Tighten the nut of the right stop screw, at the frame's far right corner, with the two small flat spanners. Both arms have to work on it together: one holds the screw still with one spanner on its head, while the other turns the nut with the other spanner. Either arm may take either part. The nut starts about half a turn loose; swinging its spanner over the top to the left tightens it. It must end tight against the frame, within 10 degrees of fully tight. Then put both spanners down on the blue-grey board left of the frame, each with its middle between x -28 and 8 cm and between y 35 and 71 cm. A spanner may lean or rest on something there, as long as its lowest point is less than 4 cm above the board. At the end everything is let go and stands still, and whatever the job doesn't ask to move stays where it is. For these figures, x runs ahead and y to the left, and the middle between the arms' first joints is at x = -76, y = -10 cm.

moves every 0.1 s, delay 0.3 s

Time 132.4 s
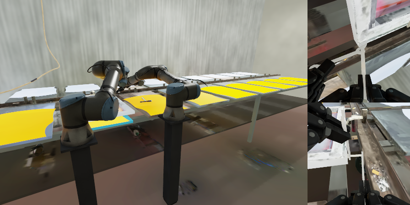C517 R391606689421553469463499593004 L385587680441563550419455461008

R500501500 L489495495508500483492
L486493493510500480492
L484494492510500478492
L484495492511500479492
L484498492510499479492
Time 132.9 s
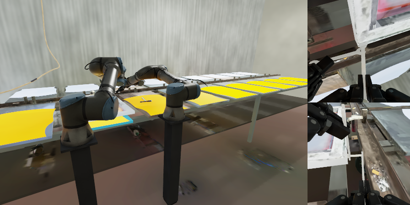C517 R391606689421553469463499593004 L382587678450567555414470459008

L483498492511499478492
L483501492510500478492
L483502492511500478492
L484503493511500479492
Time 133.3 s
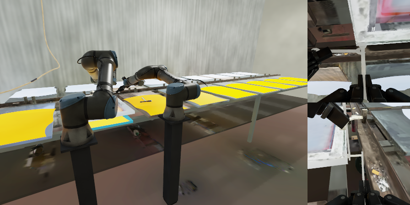C517 R391606689421553469463499593004 L377586675469570564410500456008

L484504492511500478492
L484506493510500479492
L485507493510500478492
L488508494509500482492
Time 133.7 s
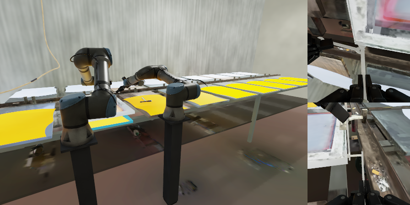C517 R391606689421553469463499593004 L371587673489567574414531459008

L490508495507500484492
L493503497503500492492
L495499498501500497492
L495493497
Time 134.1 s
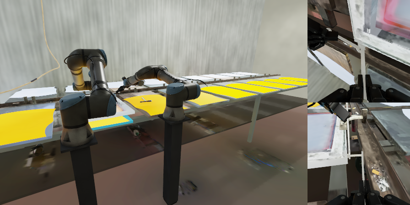C517 R391606689421553469463499593004 L366589670505558581425556464008

L493490497500499502492
L498485499496499508492
L505483502493500514492
L516482507489501522492
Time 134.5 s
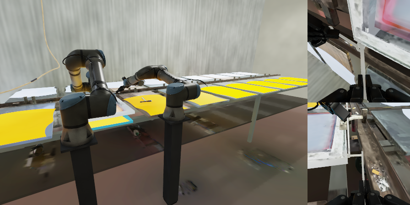C517 R391606689421553469463499593004 L364588669507556582428560465008

L521483511488500526492
L527487514486500530492
L527490514486500530492
L528495514486501530492
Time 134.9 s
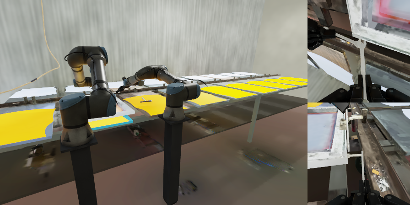C517 R391606689421553469463499593004 L366583670495565576418541460008

L528501513486500529492
L528504513486500529492
L527507513486500530492
L522508511488500525492
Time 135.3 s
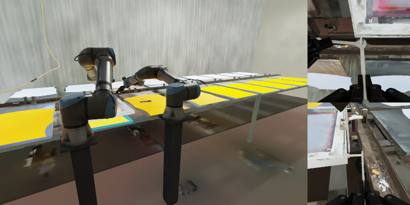C517 R391606689421553469463499593004 L375580675472570565410505456008

L518509509490500521492
L509506504494500511492
L505504502497500505493
hold
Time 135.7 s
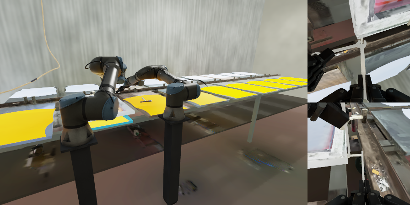C517 R391606689421553469463499593004 L385582680445565552417462460008

hold
hold
hold
L500501499
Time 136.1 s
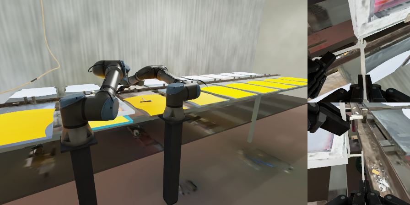C517 R391606689421553469463499593004 L387583681441563550420455461008

hold
L500502499
hold
L499501499
L499502499
L499502499
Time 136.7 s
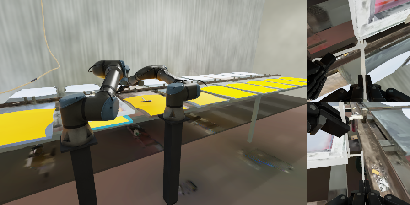C517 R391606689421553469463499593004 L386584680441563550420455461008

L498501499
L498502499
L498503499
hold
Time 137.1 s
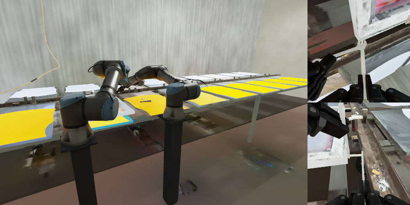C517 R391606689421553469463499593004 L386584680441563550420455461008

L499502499
L499503499
L498503499
L498502500
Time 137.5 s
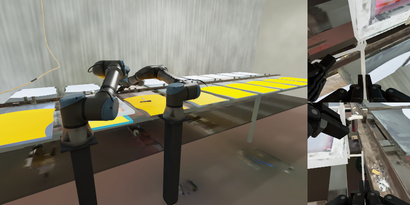C517 R391606689421553469463499593004 L386585680441563550420455461008

L498503499
L499502499
L499503499
L499502500
L499502500
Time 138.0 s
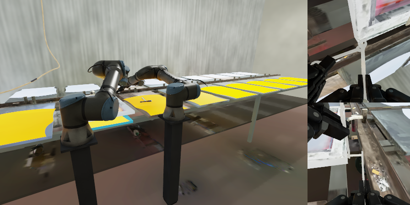C517 R391606689421553469463499593004 L386586680441563550420455461007

L498503499
L498503499
L498503499
L499502500
L498503499
L498503499
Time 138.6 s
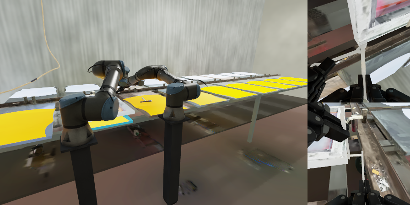C517 R391606689421553469463499593004 L385587680441563550420455461007

L499503499
hold
hold
hold
hold
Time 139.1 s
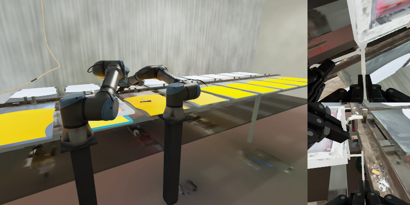C517 R391606689421553469463499593004 L385587679441563550420455461007

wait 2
L496498498503500495493
L492496497506500490493
R500501500 L487494494509500482493
L484494493511500478493
L481495491512500475493
L481496491512500475492
L481498491511500476493
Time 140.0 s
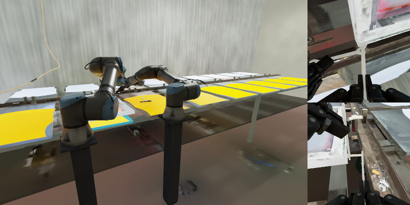C517 R391606689421553469463499593004 L382587678450567555414471458008

L481500491511500476493
L482502491512500476493
L482504491512500475493
L482506491512500475493
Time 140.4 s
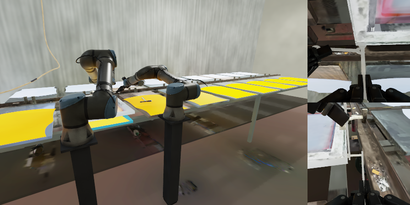C517 R391606689421553469463499593004 L375586675473570566410506457008

L483507491511500475493
L486507493510500480493
L488508495508500483493
L492506497506500488493
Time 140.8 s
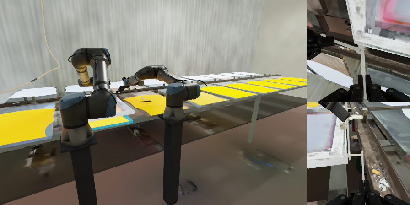C517 R391606689421553469463499593004 L369587672494564576417540460007

L494506497504499490493
L497503498501499496493
L500501500500500500493
L504498502496500508493
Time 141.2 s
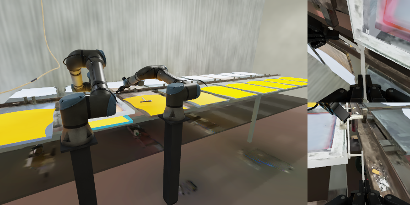C517 R391606689421553469463499593004 L365589670507556582428560465007

L508494504494500513492
L506494503495500510492
L502496501498500504492
L497493499
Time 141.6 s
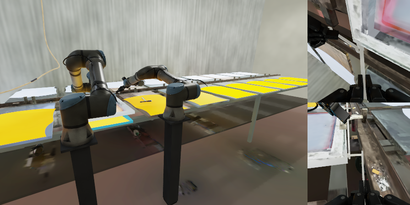C517 R391606689421553469463499593004 L365590670505557582426557464008

L495489498
L492485497
L492484496
L495489498
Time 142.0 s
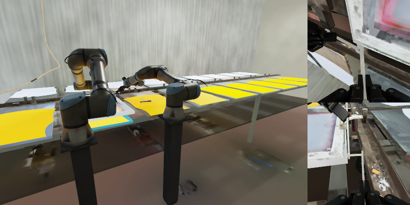C517 R391606689421553469463499593004 L366588670501560580423551462008

L498494499
hold
hold
L500498500
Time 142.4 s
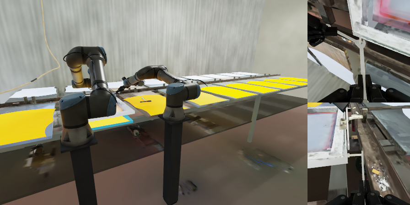C517 R391606689421553469463499593004 L364584669501560580423551462008

L500498500
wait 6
R503500501 L498489491
R505500502 L496477482
R510500504 L492462469500499499492
R513499504 L489457462499499498492
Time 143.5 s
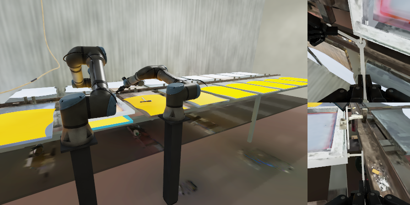C517 R391606689421553469463499593004 L364583669501560580423551462008

R516491503 L478464453498494493492
R517482502 L469474450497491488492
R513470494 L460491450495486482492
R509464488 L457500451494485480492
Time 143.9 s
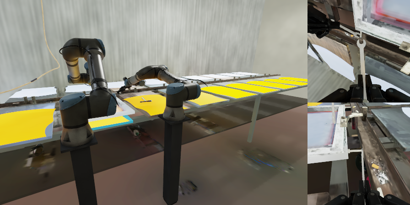C517 R395607690421553469463500593004 L360570657501561579424552461008

R504453473 L455507452494483479492
R501447464501499501497 L455507452494483479492
R492456449504499500497 L455507453494483478492
R485469443506500500497 L455507452494483478492
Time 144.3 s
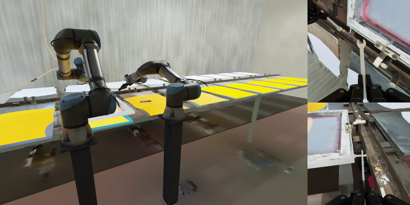C517 R399597688421553469463500593004 L346567639502565576445564446008

R478485436508500499497 L455507452495483478492
R476489436508500499497 L455506452494483478492
R475492435508499499497 L455506452494483478492
R475492435508500499497 L455507452494483479492
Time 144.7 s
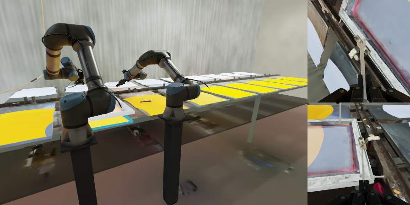C517 R396584670421554471463495593004 L330569621505570571477570432008

R475492435508500499497 L455507452494483479492
R475492435508500499497 L455507452494483479492
R475492436508500499497 L455506452494483478493
R475492436508500499497 L454506453495483478493
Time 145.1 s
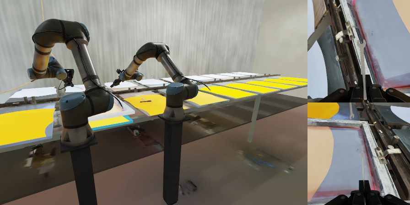C517 R387582646422558477462487592004 L313572604510573567512566426008

R475492435508500499497 L454505453494484478493
R476493435508499499497 L454506453494484479493
R472494437507499499497 L454507453494483479493
R468494439506500499497 L454508453494483479493
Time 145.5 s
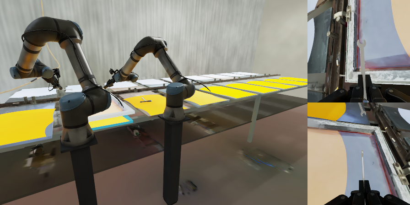C517 R378580622423562483462478590004 L297574586516575564545552428007

R460497444504500500497 L454507453494483478493
R455499448 L454507453494483478493
R450502452 L454511454494484479493
R448503453 L455515455495485481493
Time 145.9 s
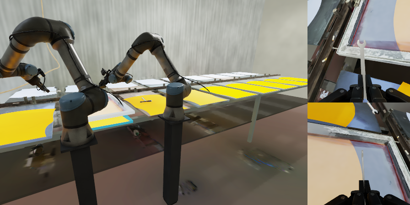C517 R367578600424564487461471588004 L280576568523574563571531437007

R447504454 L458529461496489485493
R447504455 L461540467497492490493
R447504454 L466553477498496495493
R448504455 L470557481
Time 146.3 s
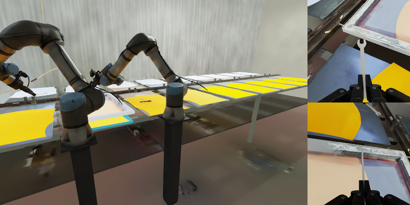C517 R349579582424564488461470587004 L264580551530572563587507451007

R448504454 L476552487
R448504455 L480542489
R447505454 L489523494
R447505454 L495511497
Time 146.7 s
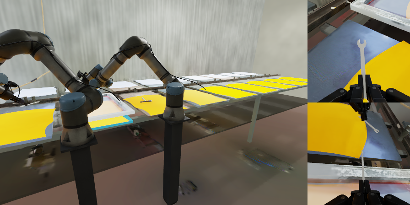C517 R330580565424564488461470587004 L252598543531571563590500456007

R448511455 L499502500
R449516457
R455533465
R460544471
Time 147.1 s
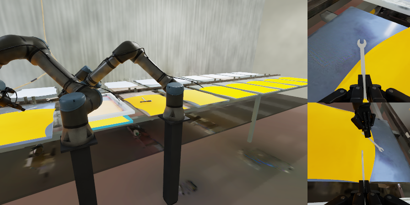C517 R310582548424564488461470587004 L248606541531571563590500456007

R471547481
R477540485
R488523493
R495509496
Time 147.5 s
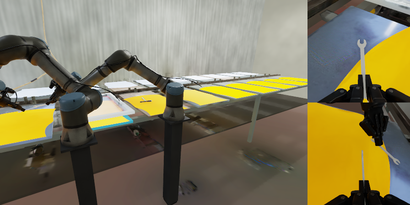C517 R294594536424564488461470587004 L248607541531571563590500456007

hold
hold
hold
hold
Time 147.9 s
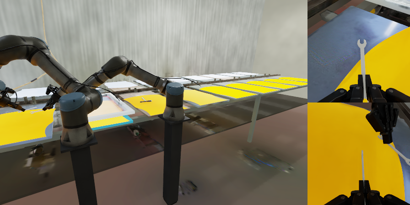C517 R290603533424564488461470587004 L248607541531571563590500456007

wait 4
R500501500 L500501500
R500502500 L500502500
R500502500
R500503500
R500504500 L500502500
R500505500 L500502500
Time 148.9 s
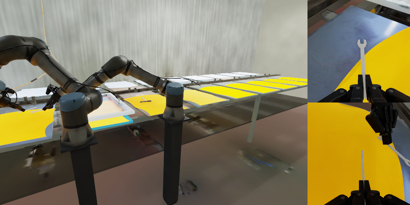C517 R290602533424564488461470587004 L248607541531571563590500456007

R500505500 L500503500
R500504500 L500502500
R500503500 L500503500
R500500500 L500500500
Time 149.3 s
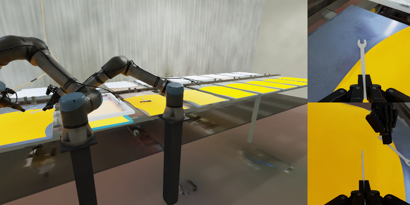C517 R290603533424564488461470587004 L248608541531571563590500456007

hold
L501499500
hold
R500500500500500500537 L501499500500500500517
R500500500500500500537 L500499500500500500517
R500495500500500500537 L500495500500500500517
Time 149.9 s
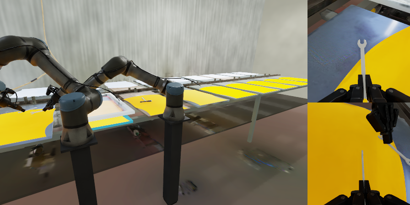C517 R290604533424564488461470587004 L247608541531571563590500456007

R500491500500500500525 L500491499500500500507
R506472502500500500518 L498472493500500500521
R511457504500500500506 L495456486500500500521
R519449507500500500520 L492448477500500501535
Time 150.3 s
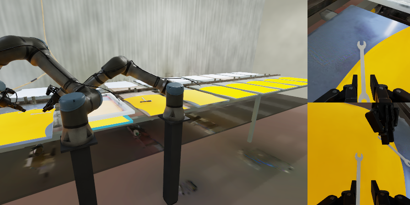C517 R290603533424564488461470587033 L248607541531571563590499456024

R521453509500500500516 L492452474500500501523
R515473507500500500515 L494471482500500501514
R506488504 L497487492
hold
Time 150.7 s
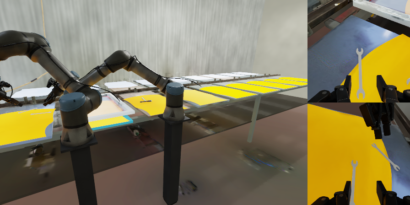C517 R294589535424564488461470587051 L246593535531571563590499456052

hold
hold
hold
hold
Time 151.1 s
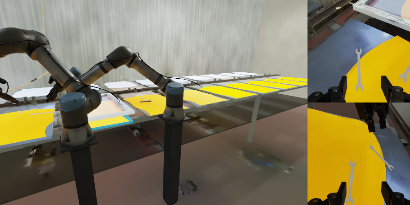C517 R297583536424564488461470587061 L245588532531571563590500456060

hold
hold
hold
hold
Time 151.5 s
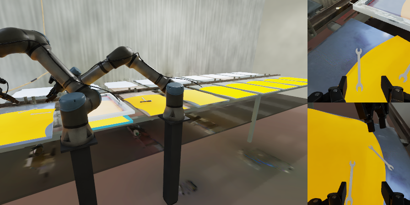C517 R297583536424564488461470587061 L245588532531571563590500456060

hold
hold
hold
hold
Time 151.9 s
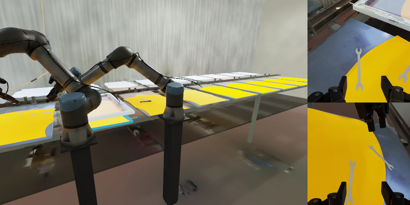C517 R297584536424564488461470587061 L245588532531571563590500456060

done
